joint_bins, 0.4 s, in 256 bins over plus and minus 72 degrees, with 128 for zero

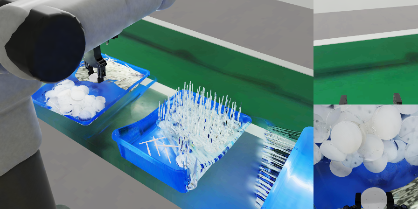R joints 86 -9 -108 -63 0 -11 70, 382 109 62, 0 0 -100, 12 99 0, 37. L joints 0 12 2 -101 -11 29 -4, 561 223 105, 94 -14 -32, -15 -99 -1, 70. Camera -206 -564 634, 63 47 -62, 60 -80 1

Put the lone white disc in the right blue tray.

133 142 128 107 128 134 128 0 128 128 128 128 128 128 128 255
